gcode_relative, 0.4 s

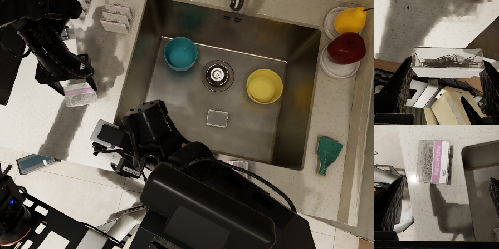R 220 181 293, -11 62 -78, 99 8 -7, 89. L 286 336 296, -27 -24 -93, 59 -81 3, 67. Camera 241 33 903, 14 7 -99, 45 -89 0

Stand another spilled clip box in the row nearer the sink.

T1 G91 G1 X45.1 Y-26.8 Z-14.3 A-2.6 B2.9 C-10.4 S89.4
T2 G91 G1 X32.4 Y5.8 Z2.4 A7.6 B-14.4 C-4.3 S54.6
